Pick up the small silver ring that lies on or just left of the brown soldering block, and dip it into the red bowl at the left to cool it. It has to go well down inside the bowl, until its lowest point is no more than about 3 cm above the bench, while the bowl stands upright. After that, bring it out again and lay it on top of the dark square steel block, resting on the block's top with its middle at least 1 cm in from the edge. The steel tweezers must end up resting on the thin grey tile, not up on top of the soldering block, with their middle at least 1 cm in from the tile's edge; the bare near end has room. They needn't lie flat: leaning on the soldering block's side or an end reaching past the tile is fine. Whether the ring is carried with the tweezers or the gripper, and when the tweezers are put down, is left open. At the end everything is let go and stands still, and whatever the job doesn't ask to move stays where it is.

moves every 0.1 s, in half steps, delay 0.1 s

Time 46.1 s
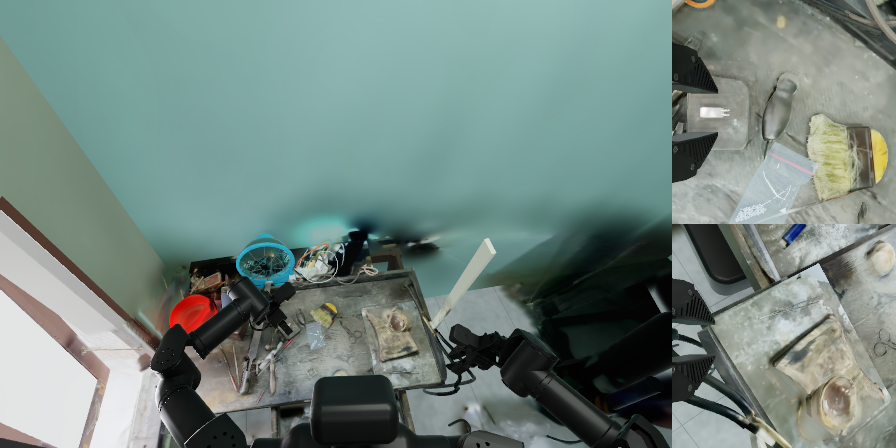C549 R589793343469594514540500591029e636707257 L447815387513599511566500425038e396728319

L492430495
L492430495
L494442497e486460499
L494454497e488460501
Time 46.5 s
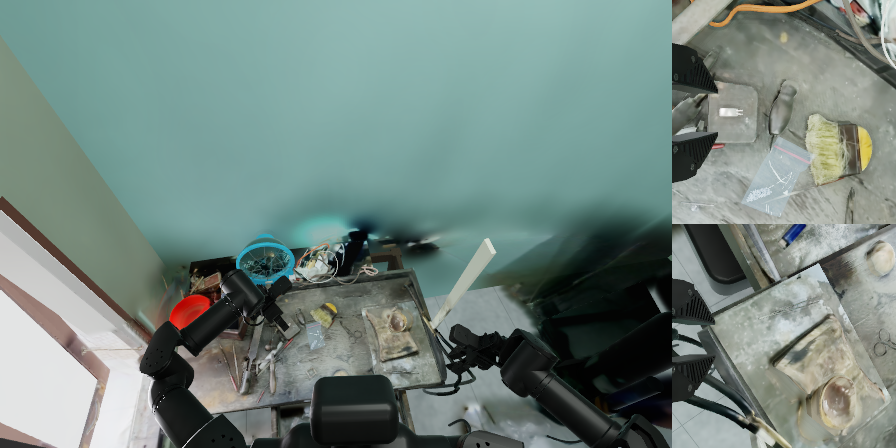C549 R589793343469594514540500591029e636707257 L446802386514598511566499425038e394722319

L492476501
L496492502
hold
hold
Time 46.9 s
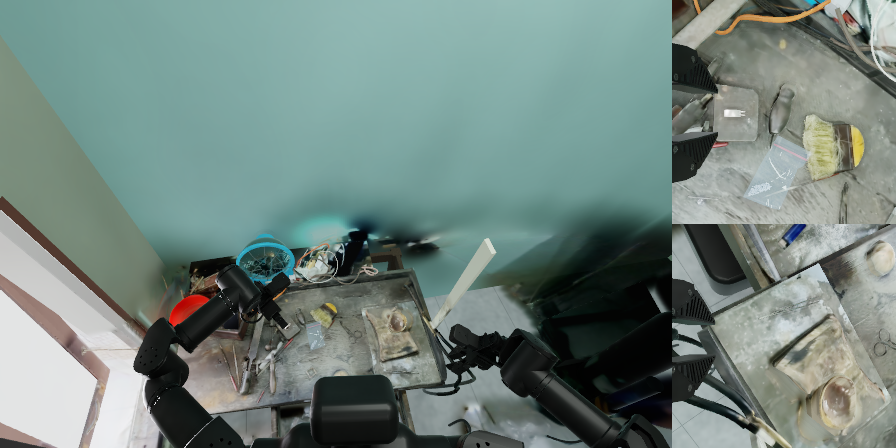C549 R589793343469594514540500591029e636707257 L445799386513598512566500425038e392719319

hold
hold
hold
hold
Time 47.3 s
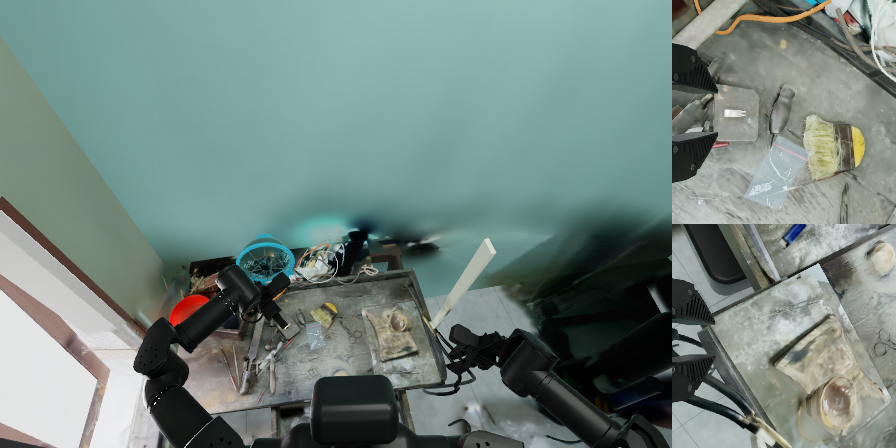C549 R589793343469594514540500591029e636707257 L445799386513598512566500425038e392719319

hold
hold
hold
hold
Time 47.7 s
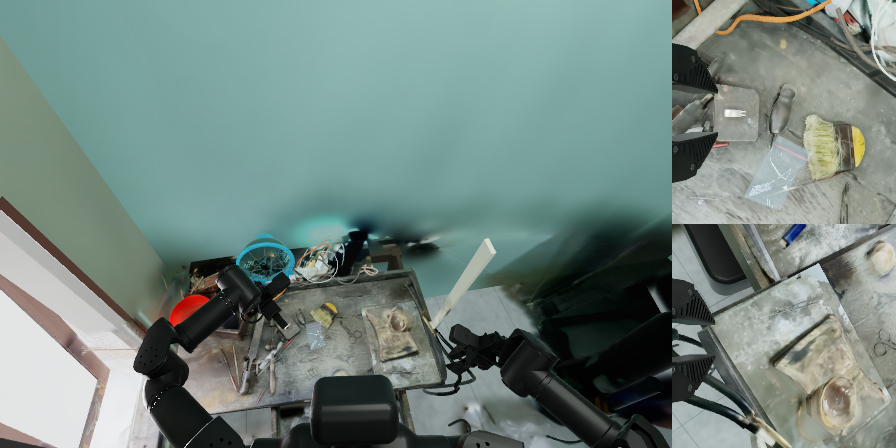C549 R589793343469594514540500591029e636707257 L445799386513598512566501425038e392719319

hold
hold
hold
hold
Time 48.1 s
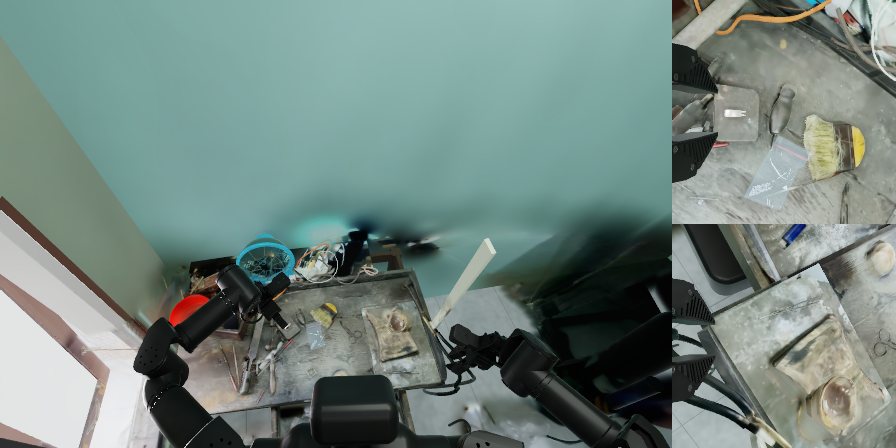C549 R589793343469594514540500591029e636707257 L445799386513598512566501425038e392719319

done
